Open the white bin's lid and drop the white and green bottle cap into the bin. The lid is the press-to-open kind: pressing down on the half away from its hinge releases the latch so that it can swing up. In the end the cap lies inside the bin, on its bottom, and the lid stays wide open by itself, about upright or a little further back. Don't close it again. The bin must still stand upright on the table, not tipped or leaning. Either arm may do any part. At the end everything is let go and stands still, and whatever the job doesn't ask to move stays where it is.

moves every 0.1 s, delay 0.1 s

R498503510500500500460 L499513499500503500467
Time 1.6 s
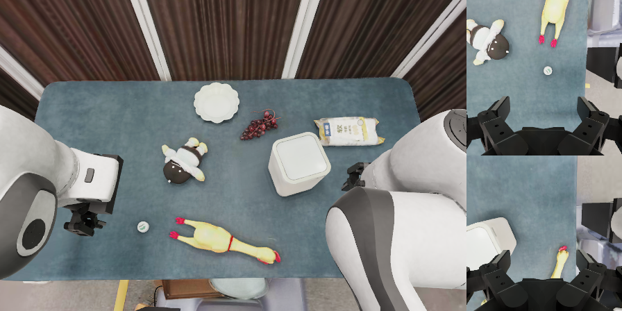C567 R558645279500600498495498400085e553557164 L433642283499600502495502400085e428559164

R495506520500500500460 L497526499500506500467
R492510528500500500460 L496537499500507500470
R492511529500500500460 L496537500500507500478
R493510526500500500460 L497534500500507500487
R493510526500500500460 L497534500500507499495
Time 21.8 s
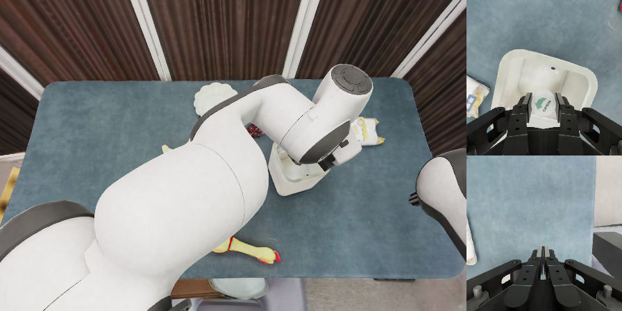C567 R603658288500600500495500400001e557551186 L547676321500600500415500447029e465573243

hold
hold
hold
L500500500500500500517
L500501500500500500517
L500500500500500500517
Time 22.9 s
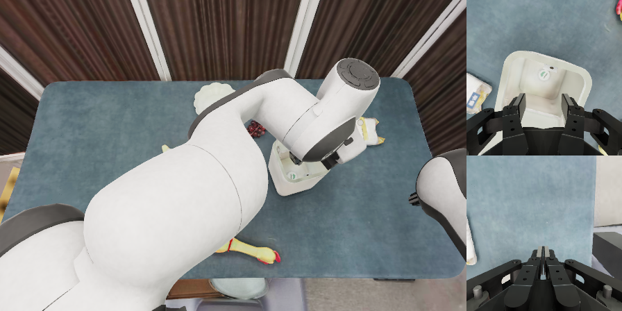C567 R603658288500600500495500400001e557551186 L547667320500600500415500447049e464571241

L502454492499500500523
L502463493499500500515
L501485498499500500507
L501498499
L500504500
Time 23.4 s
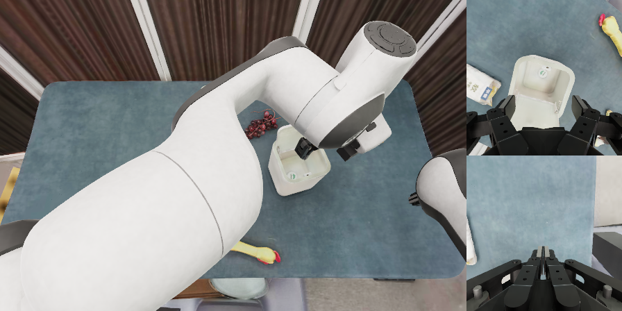C567 R603658288500600500495500400001e557551186 L548651317499600500415499447072e461567237

hold
hold
hold
hold
hold
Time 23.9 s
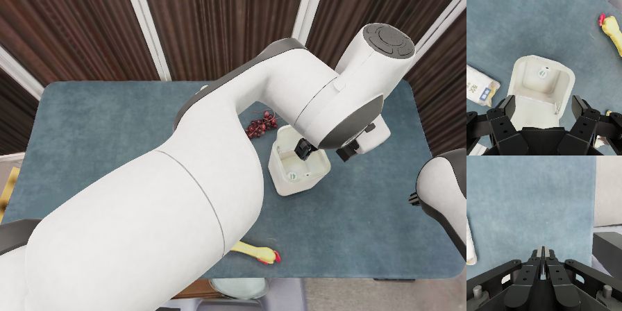C567 R603658288500600500495500400001e557551186 L548652317500600500415499447072e462567237

hold
hold
hold
hold
hold
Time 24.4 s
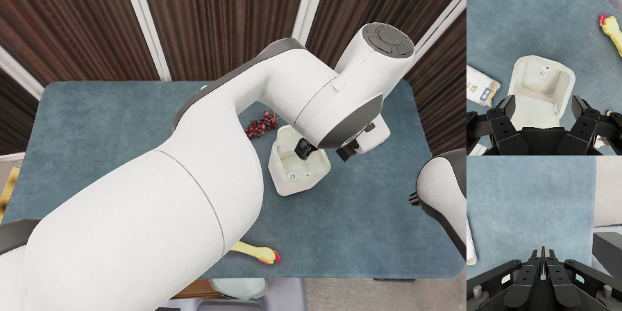C567 R603658288500600500495500400001e557551186 L548652317500600500415500447072e462567237

hold
hold
hold
hold
hold
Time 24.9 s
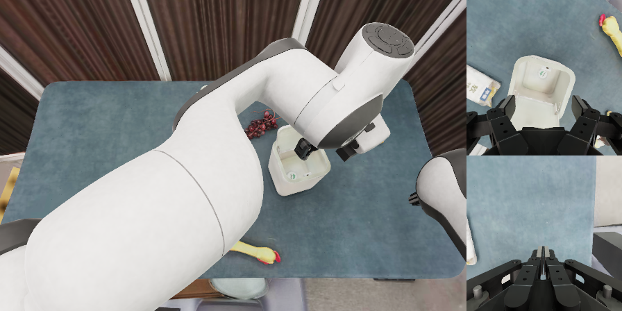C567 R603658288500600500495500400001e557551186 L548652317500600500415500447072e462567237

done
